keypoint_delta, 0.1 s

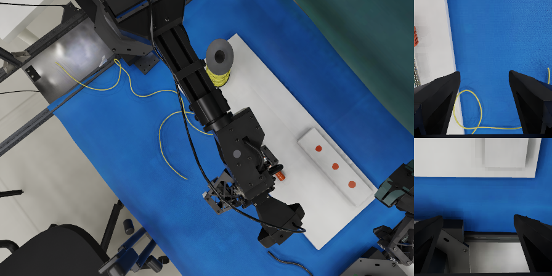R 378 562 -102, 1 100 -2, 75 1 66, 64. L 62 586 -16, -3 100 3, -76 0 -65, 41. Camera 713, 0 99 12, 100 0 0

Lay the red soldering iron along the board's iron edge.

R500500500497500497503500503 L480479495500499491507500496
